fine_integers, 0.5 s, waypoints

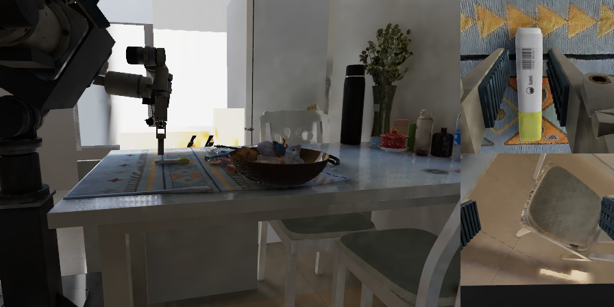R 212 -486 338, 56 -1 -83, 46 -83 32, 76. L 263 84 49, -5 -1 -100, 0 100 -1, 26. Camera 273 -960 214, 22 96 -17, 98 -22 0
21226,-48585,33832,27183,8262,8364,7560,26301,8379,4915,29,-30958,100,2600

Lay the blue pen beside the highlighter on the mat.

21226,-48584,33833,27183,8262,8364,7560,27072,8441,6878,2850,-30890,-37,2419
